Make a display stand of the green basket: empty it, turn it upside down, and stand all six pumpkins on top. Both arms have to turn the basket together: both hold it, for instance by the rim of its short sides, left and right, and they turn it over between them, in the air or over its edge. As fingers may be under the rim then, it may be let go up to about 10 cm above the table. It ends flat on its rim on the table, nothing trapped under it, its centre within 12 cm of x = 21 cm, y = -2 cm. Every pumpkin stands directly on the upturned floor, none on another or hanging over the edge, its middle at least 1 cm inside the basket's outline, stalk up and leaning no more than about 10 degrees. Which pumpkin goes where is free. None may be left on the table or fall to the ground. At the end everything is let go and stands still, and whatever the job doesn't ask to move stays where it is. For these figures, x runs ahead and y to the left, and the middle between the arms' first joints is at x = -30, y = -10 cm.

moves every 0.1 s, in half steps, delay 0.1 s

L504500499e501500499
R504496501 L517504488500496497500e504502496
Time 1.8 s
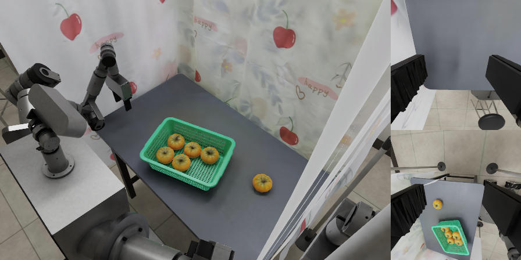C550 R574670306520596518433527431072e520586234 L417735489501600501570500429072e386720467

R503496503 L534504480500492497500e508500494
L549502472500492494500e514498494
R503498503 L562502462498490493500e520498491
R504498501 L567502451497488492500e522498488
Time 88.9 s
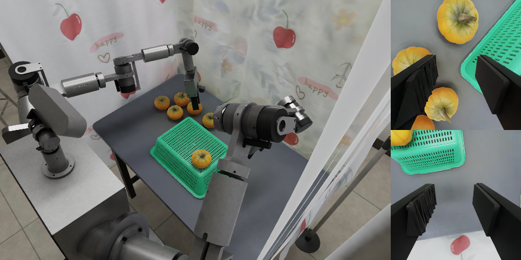C550 R555711402488598518582499557047e520602345 L504740493517596477490479403046e432665472

L553488479512518481500e480528514
L543486481512516481500e476526519
L534486485512514484500e478526517
L531484482511512486500e485520510
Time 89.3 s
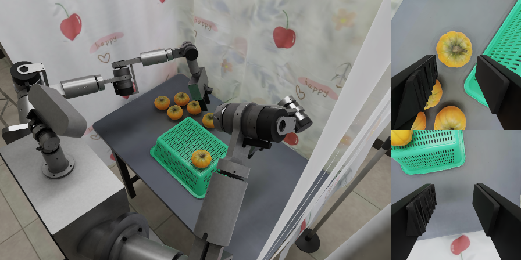C550 R555711402488598518582499557047e520602345 L515738489527595484475491403046e429671474

L527484484507510487500e487516507
L518488487505508489500e492512506
L514490488504504493500e493510504
L508494494e499504501
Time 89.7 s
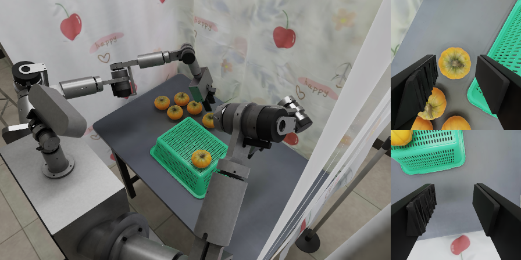C550 R555711402488598518582499557047e520602345 L520734486535593487469499405046e426675476

L504498499e500500500
hold
hold
hold
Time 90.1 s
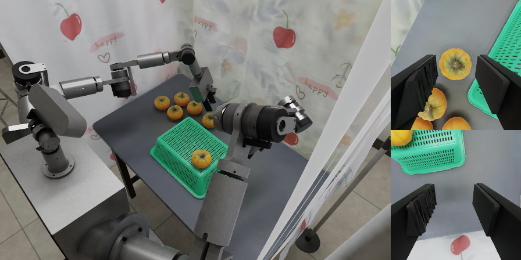C550 R555711402488598518582499557047e520602345 L520735486535593488469499405046e426675476

hold
L500506500501486499491
L499512499501470499491
L496518499500466500500
L497518500500466500500
L500518500500466500500
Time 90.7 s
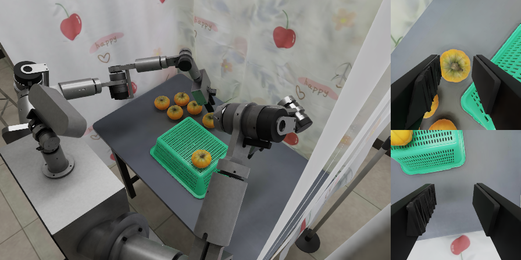C550 R555711402488598518582499557047e520602345 L521736485538593495490499401037e423679477

L500516500500466500500
L497516500501466501500
L499516499501466501500
L500516497500466500500
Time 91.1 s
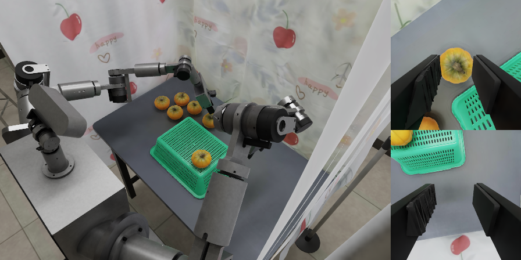C550 R555711402488598518582499557047e520602345 L521739486537593506517499401037e422682476

L499516499500466500500
L499516499500466500500
L501514499500466500500
L500516497500466500500
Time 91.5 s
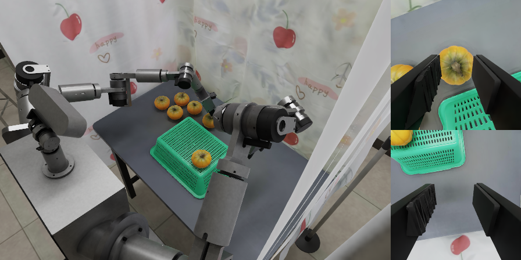C550 R555711402488598518582499557047e520602345 L520742486535593515543499410037e424684473

L499516499500466500500
L500516500500466500500
L500514500501466501500
L500514497501474501500
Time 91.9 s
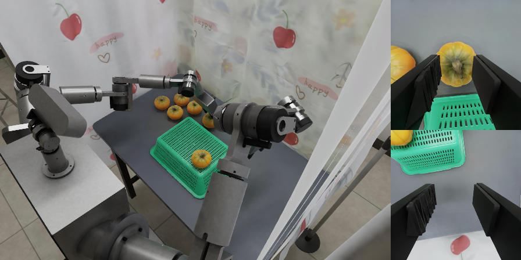C550 R555711402488598518582499557047e520602345 L520747486529593523565499424037e427686468

L501514499500482500500
L500514500500492500500
L501514499
L500510500500500500463
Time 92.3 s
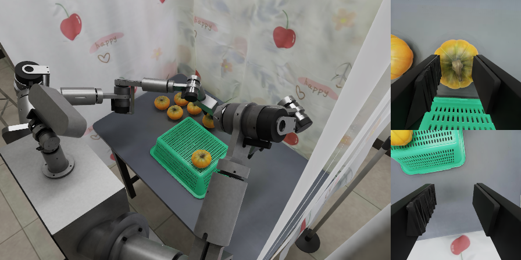C550 R555711402488598518582499557047e520602345 L520749486526593527573499432037e430685464

L499504499500498500463
L500500500500500500488
hold
hold
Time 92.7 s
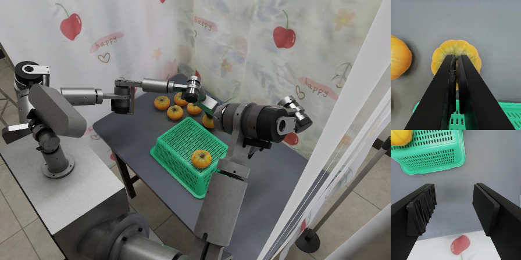C550 R555711402488598518582499557047e520602345 L520750486526593527573500432003e430685464

hold
L500460500
L500420500
L503402500
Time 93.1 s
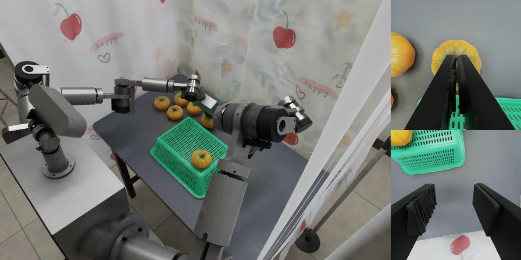C550 R555711402488598518582499557047e520602345 L519746485525593527573501432003e430684465

L503402500
L504404490
L504408479
L504448484
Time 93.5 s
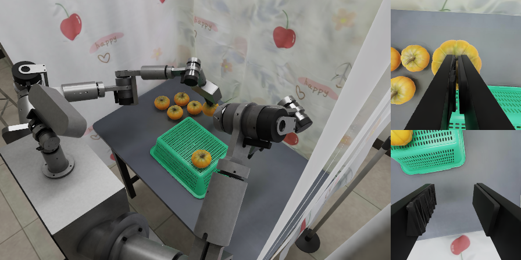C550 R555711402488598518582499557047e520602345 L520726484525593527573501431003e432676467

L504484496
hold
hold
hold
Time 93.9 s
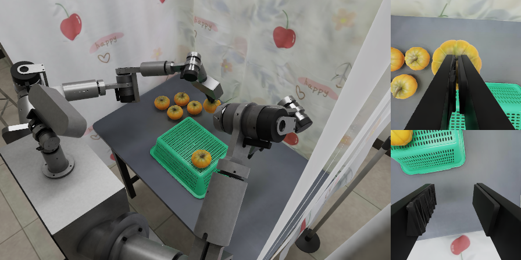C550 R555711402488598518582499557047e520602345 L521720483526593527572500431003e433673467

L511498469500512500498e501502496
L530496388499546499498e507502487
L537498297499584499498e511506477
L517504249501602499498e514508471
L489510264501594501498e512506473
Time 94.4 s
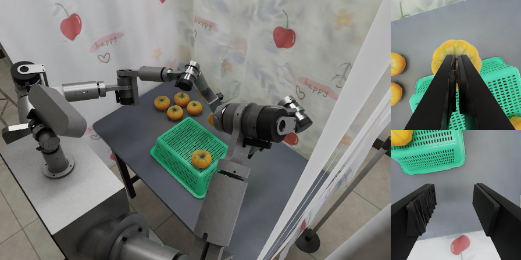C550 R555711402488598518582499557047e520602345 L526720453536592513537499407003e435674464

L476512343501562501498e508504480
L486506439500524500498e503502494
L496502490
hold
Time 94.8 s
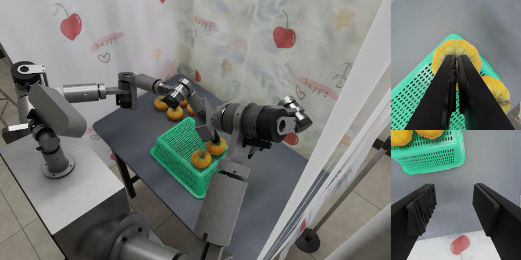C550 R555711402488598518582499557047e520602345 L523721425538593499500499400003e436674460

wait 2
L501510501
L500520500
L499514499500500500528
L500504500500500500528
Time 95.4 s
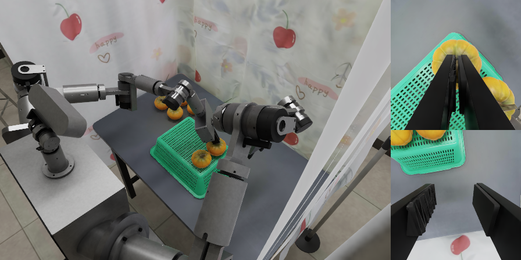C550 R555711402488598518582499557047e520602345 L522724426538593499500499400011e436675461

L500500500500500500512
hold
hold
hold
L499474504500500500516
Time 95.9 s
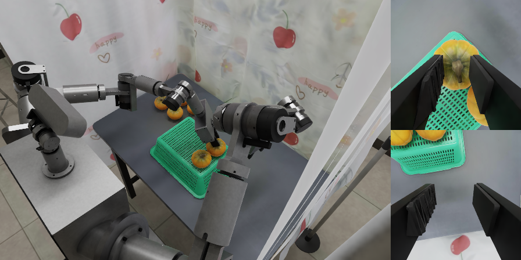C550 R555711402488598518582499557047e520602345 L522724426537593499500499400030e436675461

L497448506500500500516
L490442519
L482450530
L488474521
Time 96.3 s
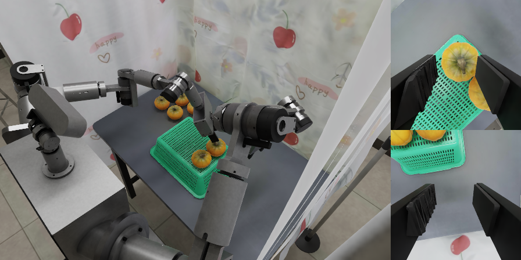C550 R555711402488598518582499557047e520602345 L521716429537593500500500400046e436672463

L497492506
hold
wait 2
L496506516500494500500e494510506
L480524558497480500500e475540520
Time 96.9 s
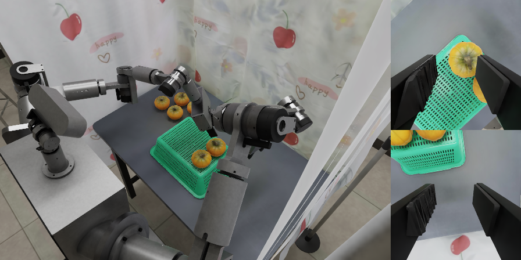C550 R555711402488598518582499557047e520602345 L520713431538593500501500400046e434672466

L454546617494462500500e446576539
L424564671493444502500e416600550
L389572704496430501500e393608550
L358572716499424501500e378604543
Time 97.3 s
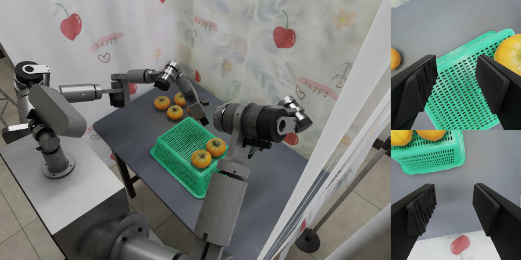C550 R555711402488598518582499557047e520602345 L508722459536593510533497406046e422686473

L341564702503426503500e378586532
L352548663504438504500e397562520
L401528597503460503500e435536510
L460512536501484501500e473514502
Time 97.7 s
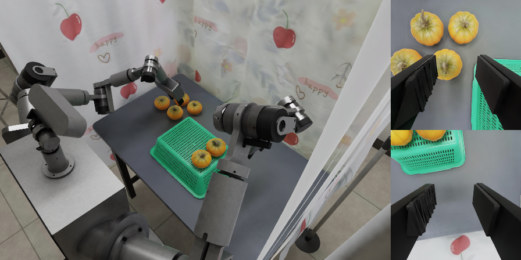C550 R555711402488598518582499557047e520602345 L478734497525593527574500432046e401702479

L492502506
hold
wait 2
L501510499500496500491
L500522497500492500491
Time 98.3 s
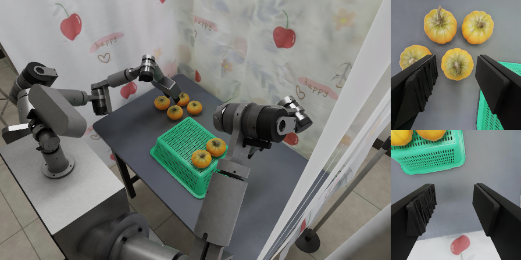C550 R555711402488598518582499557047e520602345 L476734499524593529577500436043e398704479

L500526497500492500495
L500526497500492500500
L500526497500492500500
L499526496500492500500
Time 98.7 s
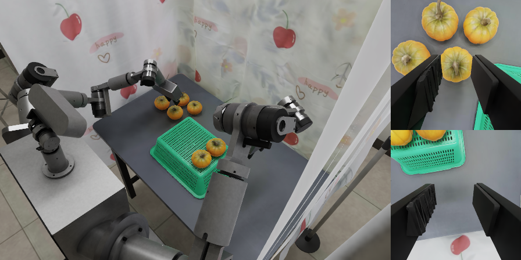C550 R555711402488598518582499557047e520602345 L476739499523593530580500440035e398706477

L500526497500492500500
L500526497500492500500
L499526499499490501500
L499526499499490501500
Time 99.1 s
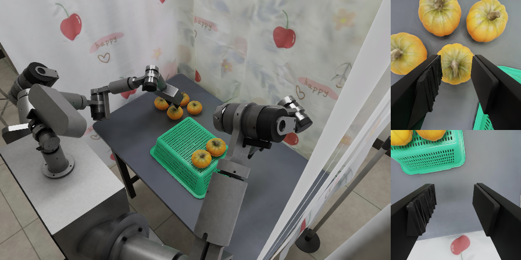C550 R555711402488598518582499557047e520602345 L476744499521593531584499446035e397708475

L500526500
L500526500
L499514499500500500465
L499504499500500500465
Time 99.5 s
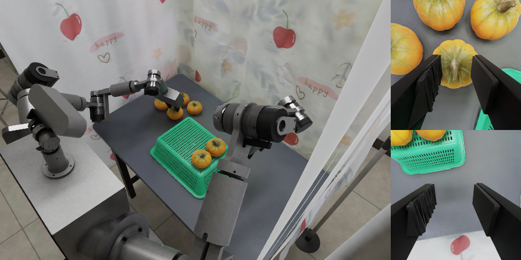C550 R555711402488598518582499557047e520602345 L476749499520593532586500448023e397710474

L500502500500500500491
hold
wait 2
L500460500
L500418500
